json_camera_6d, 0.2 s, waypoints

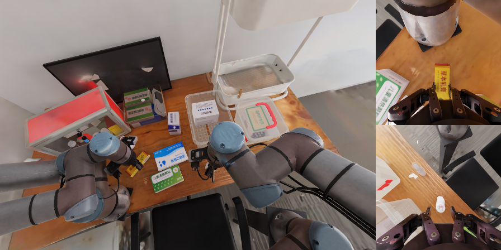R 108 163 607, 5 45 89, -50 78 -36, 58. L -256 196 738, 6 44 89, -80 -51 31, 34. Camera 755, -6 -45 -89
{"right": {"position": [0.108, 0.163, 0.607], "rotation": [0.863, 0.431, -0.265, -0.503, 0.785, -0.362], "gripper": 0.058}, "left": {"position": [-0.256, 0.196, 0.738], "rotation": [-0.594, 0.735, -0.327, -0.803, -0.512, 0.307], "gripper": 0.034}}

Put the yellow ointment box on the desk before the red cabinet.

{"right": {"position": [0.108, 0.164, 0.609], "rotation": [0.859, 0.435, -0.270, -0.509, 0.783, -0.358], "gripper": 0.058}, "left": {"position": [-0.257, 0.196, 0.740], "rotation": [-0.593, 0.736, -0.325, -0.803, -0.513, 0.304], "gripper": 0.000}}
